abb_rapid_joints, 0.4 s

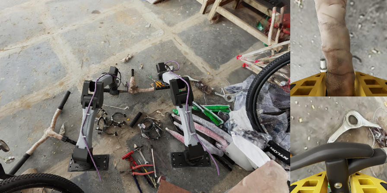R joints 12 153 112 -28 36 14, 561 -251 113, 40 -52 -75, -26 -85 45, 22. L joints -11 158 117 -38 2 79, 523 170 53, 18 -6 -98, -98 -2 -18, 29. Camera -130 -30 1123, 49 -1 -87, -3 -100 -1
T_ROB_R: MoveAbsJ [11.8,153.1,112.2,-28.2,36.2,14.2], vmax, fine, tool0;
T_ROB_R: g_MoveTo 21.8;
T_ROB_L: MoveAbsJ [-10.6,157.6,116.7,-38.4,1.5,78.9], vmax, fine, tool0;
T_ROB_L: g_MoveTo 29.2;

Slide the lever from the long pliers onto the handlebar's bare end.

T_ROB_R: MoveAbsJ [12.1,154.6,111.9,-28.0,35.7,15.4], vmax, fine, tool0;
T_ROB_R: g_MoveTo 0.0;
T_ROB_L: MoveAbsJ [-10.6,157.5,116.5,-38.2,1.5,79.0], vmax, fine, tool0;
T_ROB_L: g_MoveTo 0.0;
